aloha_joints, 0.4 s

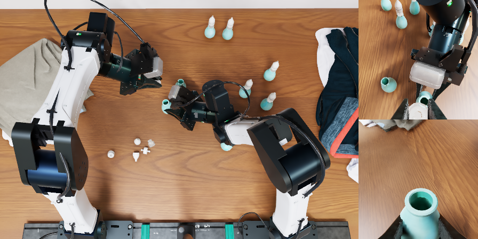R joints 28 117 49 35 -37 -20, 361 54 59, 31 84 -45, 93 -36 -2, 26. L joints -5 111 95 -67 50 83, 375 82 202, 0 -77 -64, -100 1 -2, 18. Camera 24 30 908, 33 -1 -94, 0 -100 1
[-0.093, 1.945, 1.657, -1.167, 0.881, 1.443, 0.19, 0.483, 2.044, 0.850, 0.610, -0.644, -0.357, 0.27]

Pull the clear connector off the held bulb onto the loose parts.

[-0.028, 1.916, 1.577, -1.192, 0.868, 1.541, 0.05, 0.554, 2.095, 0.855, 0.750, -0.488, -0.225, 0.17]
